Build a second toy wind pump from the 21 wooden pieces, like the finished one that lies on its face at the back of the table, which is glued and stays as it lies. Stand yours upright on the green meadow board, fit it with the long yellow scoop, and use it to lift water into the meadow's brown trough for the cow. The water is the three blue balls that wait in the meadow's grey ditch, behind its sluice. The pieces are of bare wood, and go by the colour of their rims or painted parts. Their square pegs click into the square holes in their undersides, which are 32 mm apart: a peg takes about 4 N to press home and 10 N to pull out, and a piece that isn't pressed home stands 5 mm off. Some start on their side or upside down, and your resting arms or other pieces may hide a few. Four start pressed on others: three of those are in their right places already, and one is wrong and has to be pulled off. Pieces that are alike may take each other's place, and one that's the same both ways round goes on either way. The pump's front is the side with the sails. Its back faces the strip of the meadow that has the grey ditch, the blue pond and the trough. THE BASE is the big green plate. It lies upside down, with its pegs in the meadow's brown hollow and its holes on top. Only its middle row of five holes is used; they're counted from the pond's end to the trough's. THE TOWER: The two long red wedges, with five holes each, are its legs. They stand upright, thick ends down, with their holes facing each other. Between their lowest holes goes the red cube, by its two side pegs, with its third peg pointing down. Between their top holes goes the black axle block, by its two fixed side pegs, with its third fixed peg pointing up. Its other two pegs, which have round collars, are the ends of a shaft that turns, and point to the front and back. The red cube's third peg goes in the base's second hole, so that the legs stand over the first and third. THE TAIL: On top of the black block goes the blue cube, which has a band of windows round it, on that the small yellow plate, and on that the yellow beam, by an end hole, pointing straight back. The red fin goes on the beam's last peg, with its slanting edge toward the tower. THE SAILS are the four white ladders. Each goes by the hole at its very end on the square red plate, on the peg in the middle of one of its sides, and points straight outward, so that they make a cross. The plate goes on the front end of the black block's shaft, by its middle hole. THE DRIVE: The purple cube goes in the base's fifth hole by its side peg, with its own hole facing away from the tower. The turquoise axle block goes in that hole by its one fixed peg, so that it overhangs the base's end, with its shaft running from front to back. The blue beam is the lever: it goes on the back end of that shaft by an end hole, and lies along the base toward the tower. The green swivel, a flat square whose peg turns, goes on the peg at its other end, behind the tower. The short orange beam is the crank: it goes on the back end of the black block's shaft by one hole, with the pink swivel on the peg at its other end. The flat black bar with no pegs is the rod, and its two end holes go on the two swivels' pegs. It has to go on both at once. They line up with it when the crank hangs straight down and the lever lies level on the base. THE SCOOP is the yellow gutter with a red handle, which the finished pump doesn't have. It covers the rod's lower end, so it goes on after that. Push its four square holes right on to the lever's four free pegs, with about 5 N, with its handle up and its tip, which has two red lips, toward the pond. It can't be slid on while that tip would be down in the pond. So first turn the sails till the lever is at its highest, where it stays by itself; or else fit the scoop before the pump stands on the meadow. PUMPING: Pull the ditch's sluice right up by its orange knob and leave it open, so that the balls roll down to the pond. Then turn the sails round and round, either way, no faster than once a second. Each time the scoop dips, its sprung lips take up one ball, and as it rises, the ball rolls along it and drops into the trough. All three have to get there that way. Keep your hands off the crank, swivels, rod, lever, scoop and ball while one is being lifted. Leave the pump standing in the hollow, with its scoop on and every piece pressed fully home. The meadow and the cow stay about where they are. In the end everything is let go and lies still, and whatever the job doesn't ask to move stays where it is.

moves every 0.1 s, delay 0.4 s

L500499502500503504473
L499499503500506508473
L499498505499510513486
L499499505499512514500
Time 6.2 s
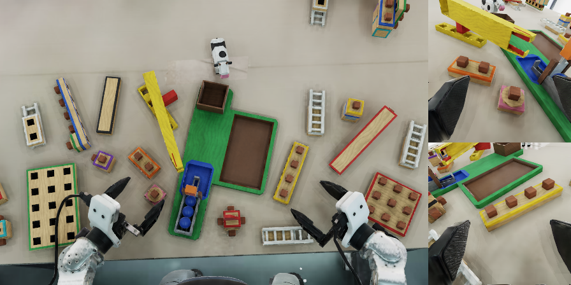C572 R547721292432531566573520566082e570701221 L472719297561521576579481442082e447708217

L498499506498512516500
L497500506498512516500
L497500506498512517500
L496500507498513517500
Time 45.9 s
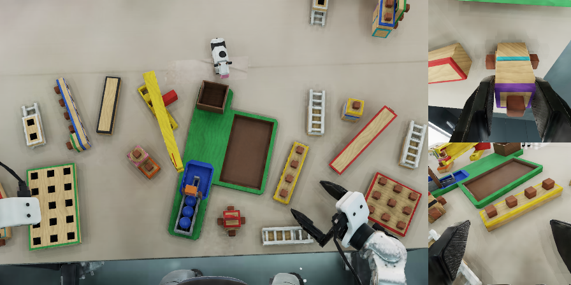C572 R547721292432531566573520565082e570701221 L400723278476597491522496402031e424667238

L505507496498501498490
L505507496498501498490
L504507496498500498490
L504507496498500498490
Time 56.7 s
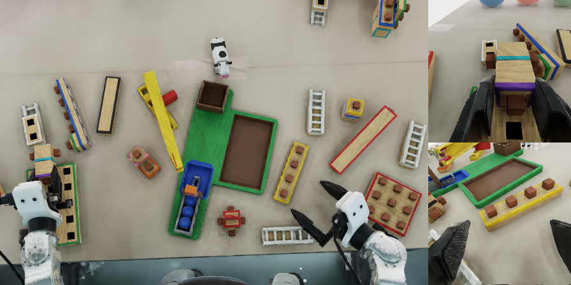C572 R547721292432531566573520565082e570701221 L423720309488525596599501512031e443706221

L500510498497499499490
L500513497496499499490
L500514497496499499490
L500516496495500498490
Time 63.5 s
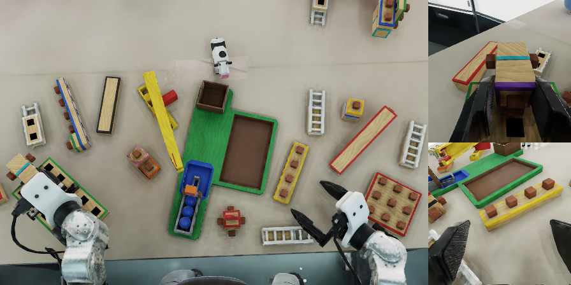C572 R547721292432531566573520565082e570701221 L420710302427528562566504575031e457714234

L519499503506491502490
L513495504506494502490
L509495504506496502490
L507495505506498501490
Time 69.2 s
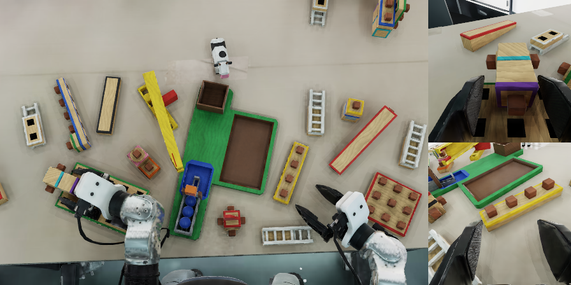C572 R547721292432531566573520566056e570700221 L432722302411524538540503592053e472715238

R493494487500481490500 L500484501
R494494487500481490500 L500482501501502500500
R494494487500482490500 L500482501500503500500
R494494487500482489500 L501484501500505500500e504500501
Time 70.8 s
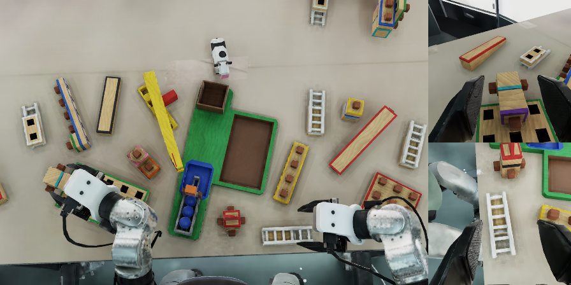C572 R542713276425565505508501600056e584683231 L433709301416524549551503586053e471715239

R498506498501496497500e503491505
R498503500
R499501502
R500499502
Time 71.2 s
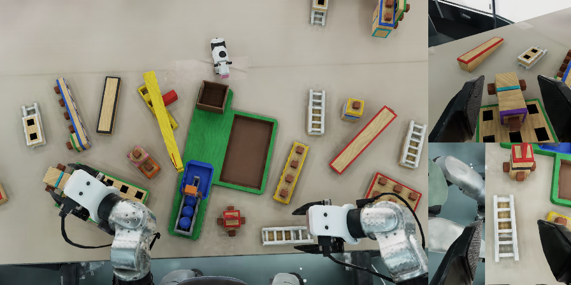C572 R541714275427568499500501600056e584682233 L433709302418524551554503584053e471715238

R501499503
R501499503
R501499503
R502499502
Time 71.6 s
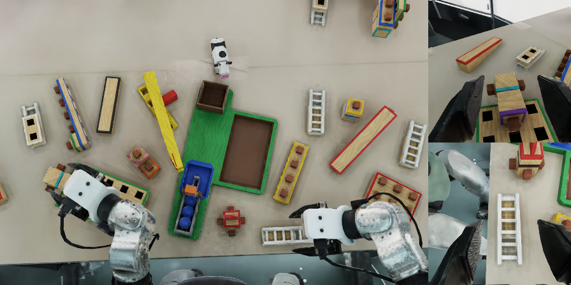C572 R540715274428569497496501600056e585680234 L433708302418524553555503584053e470715238

R501499502
R501500501
hold
hold
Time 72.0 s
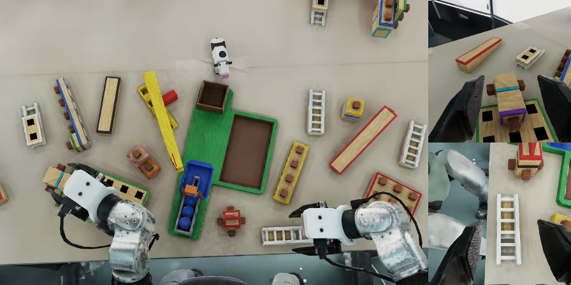C572 R540715274428569497497501600056e585680234 L433708302419524553555503583053e470715238

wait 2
R496509501
R493517501
R491522500
R494518498
R495514498
R496512498
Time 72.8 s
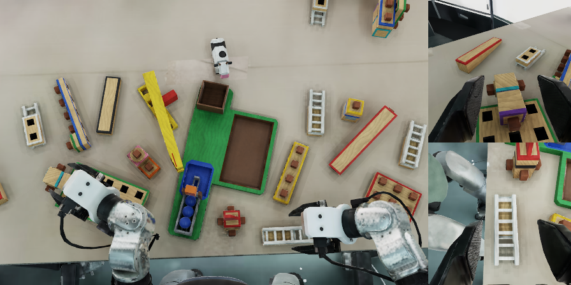C572 R539716275427569498498500600056e584681234 L433708302419524553555503583053e470715238

R496511499
R496510499
R496510499
R496510499
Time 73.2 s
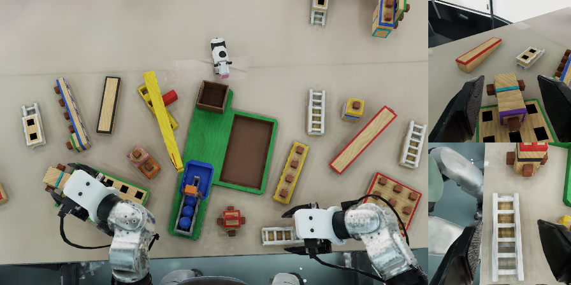C572 R537721275428569498498501600056e583684235 L433708302419524553555503583053e470715238

R496510498
R497506498
R498504498
R498502499
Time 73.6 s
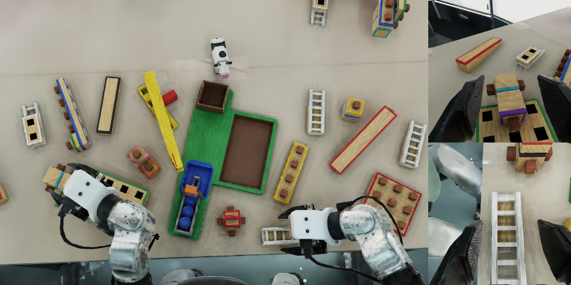C572 R536725275428569498498501600056e582686235 L433708302419524553555503583053e470715238

R498502499
R498501499
R499501499
hold
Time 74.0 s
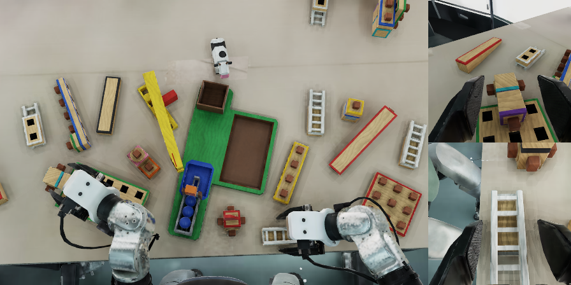C572 R535726275428569498498501600056e582687235 L433708302419524553555503583053e470715238

hold
R499500499500500500460
R499500499500501500460
R500500500500500500460
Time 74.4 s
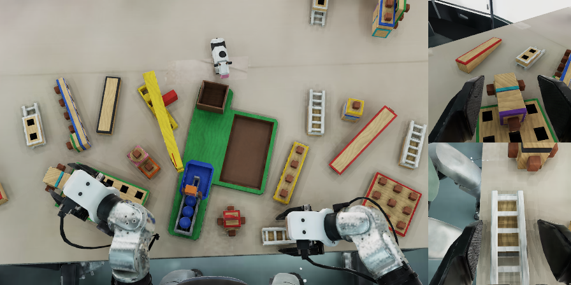C572 R535726275428569498497501600056e582687236 L433708302419524553555503583053e470715238

R500500500499500500469
R501500500499500500469
R500500499500500500469
R502486501500502500490
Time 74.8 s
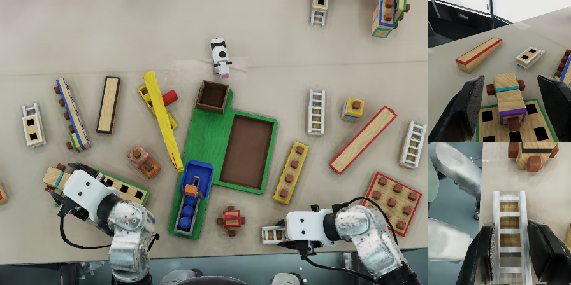C572 R535727275428569498498501600031e582687236 L433708302419524553555503583053e470715238

R504472502500504500490
R509469506500510501490
R514474509500516501490
R519481513501521501490
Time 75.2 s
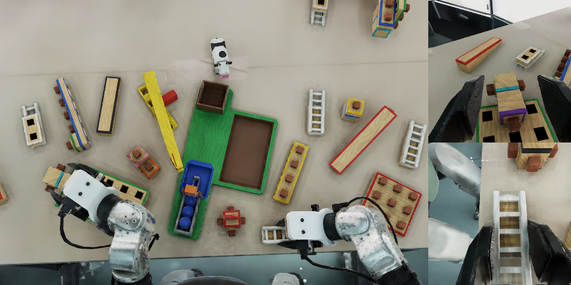C572 R535726275428570498498501600031e582687235 L433708302419524553555503583053e470715238

R521484515502522501490
R522487516502522501490
R523489516502522500490
R523490516502522500490
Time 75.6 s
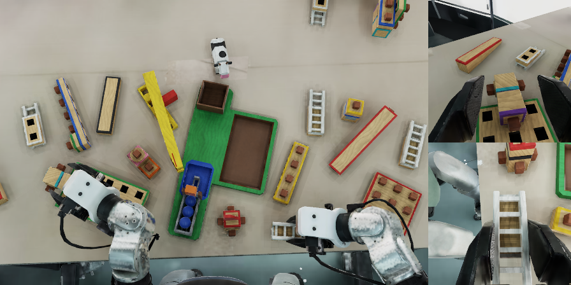C572 R539718276429571506511502599031e584681232 L433708302419524553555503583053e470715238

R523491515502523500490
R524492514502523501490
R524493513501523500490
R524493513501522500490
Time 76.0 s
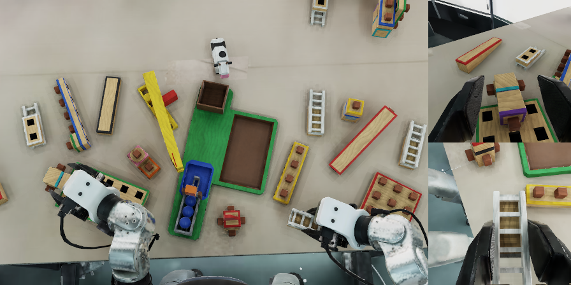C572 R545716279433570523534502594031e585679227 L433708302419524553555503583053e470715238

R523493511501522500490
R523494509501523500490
R523494508500523500490
R522495505500523500490
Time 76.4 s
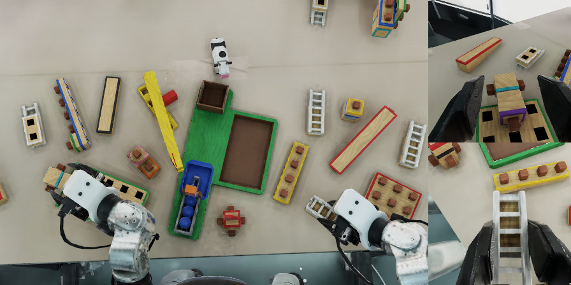C572 R554714284443570543561501579031e584679223 L433708302419524553555503583053e470715238

R521496503500523500490
R519497500500522500490
R518497498500522500490
R517497496500522500490
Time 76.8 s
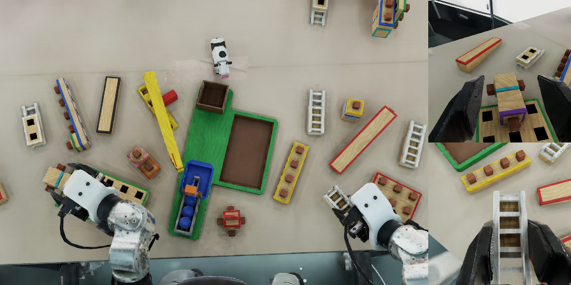C572 R560712288455570556578500562031e583680221 L433708302419524553555503583053e470715238

R516497494500522500490
R515498492500522500490
R515499491499522499490
R515500490499522499490
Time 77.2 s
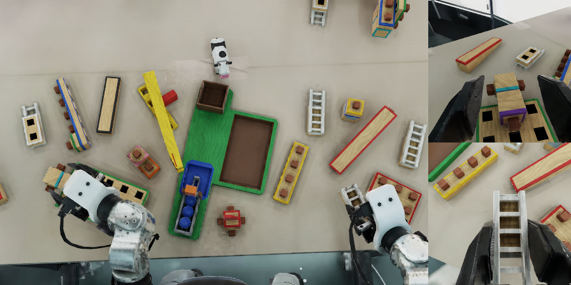C572 R566712289475570567594501535031e581685219 L433708302419524553555503583053e470715238

R514501489498521499490e490515503
R514502488498521500490e492510500
R512501489499521501490
R511502489499521501490
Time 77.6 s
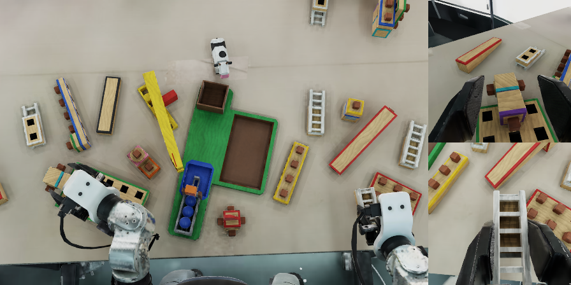C572 R571711288494569572600501507031e577692219 L433708302419524553555503583053e470715238

R510502490499521501490e499495486
R509503491500519501490e501491483
R507506492500518502490
R504507497501512502490
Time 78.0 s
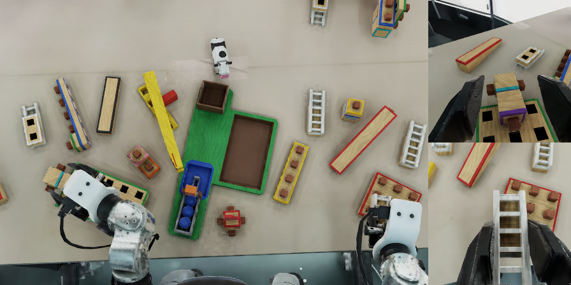C572 R576711285515569571598499480031e573697219 L433708302419524553555503583053e470715238

R501509498500506502490
R501510498499503500490
R502509498499503499490
R501509498
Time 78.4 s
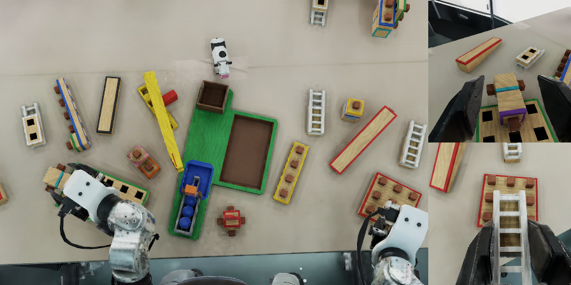C572 R580712283531569565590500457031e573696215 L433708302419524553555503583053e470715238

R501509499500502500490
R500507499
R499504499
hold
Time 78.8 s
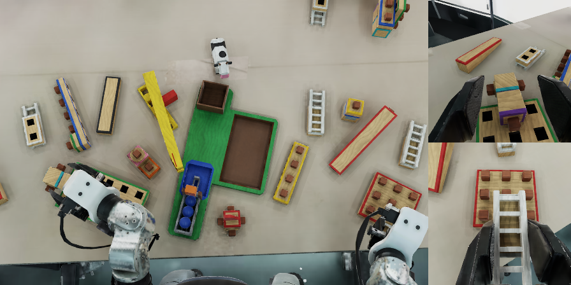C572 R581715282534570563588500453031e570698215 L433708302419524553555503583053e470715238

hold
hold
hold
hold
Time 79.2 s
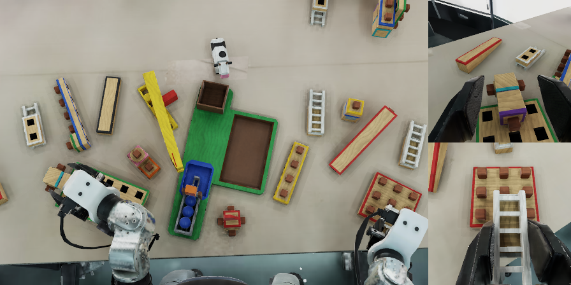C572 R582717282535570563587501451031e569699215 L433708302419524553555503583053e470715238

hold
hold
hold
R500503501500500499490
R500506502500499498490
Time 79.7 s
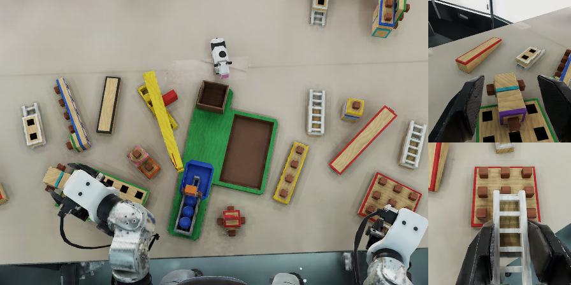C572 R581717282535570563587501451031e569699215 L433708302419524553555503583053e470715238

R500506502
R501503501
hold
hold
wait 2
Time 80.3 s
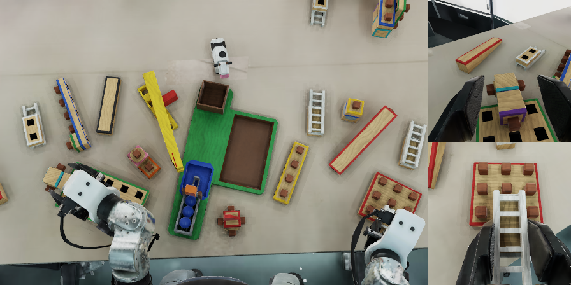C572 R581719282535570563588499452031e567700214 L433708302419524553555503583053e470715238

R500501501
R500502501
R500503501
R500504500
R501504500
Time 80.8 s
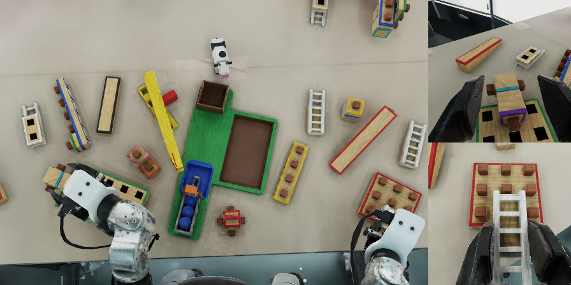C572 R581719282535569563588499452031e567700214 L433708302419524553555503583053e470715238

R500504500
R500504500
R500504500
R500505499
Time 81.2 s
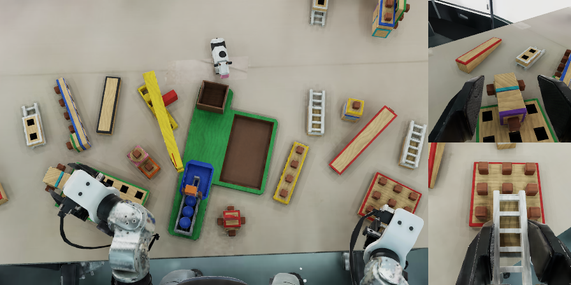C572 R581720283535569563588499452031e567701214 L433708302419524553555503583053e470715238

R500506498
R500507497498500500490
R499509497497500501490
R499510496497500501490
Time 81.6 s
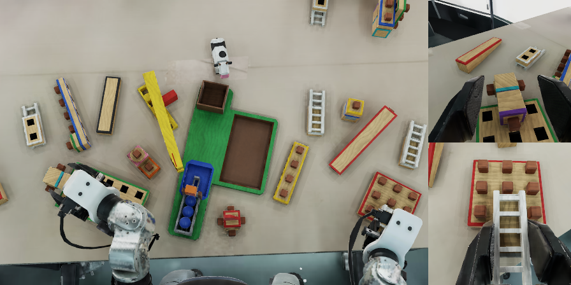C572 R581721283535569563588499452031e566701214 L433708302419524553555503583053e470715238

R499511495496500501490
R499509495497500501490
R499509495496500501490
R500500500500500500490
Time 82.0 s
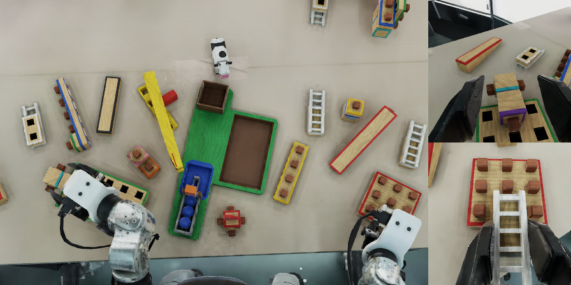C572 R581722283536568564588499452031e566701214 L433708302419524553555503583053e470715238

hold
hold
R499502499
R499504498498500501490
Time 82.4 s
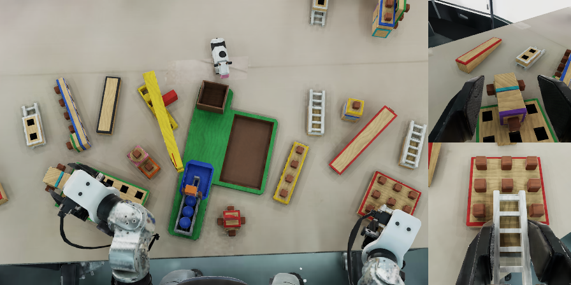C572 R581722283535568564588500452031e565701213 L433708302419524553555503583053e470715238

R499507496497500502490
R499507496497500502490
R499509494496500502490
R498511493495500503490
R498510494495500503490
R498510494495500503490
R498510494496500503490
R498510494496500502490
R498510494496499502490
R498510494496499502490
R499509494496500502490
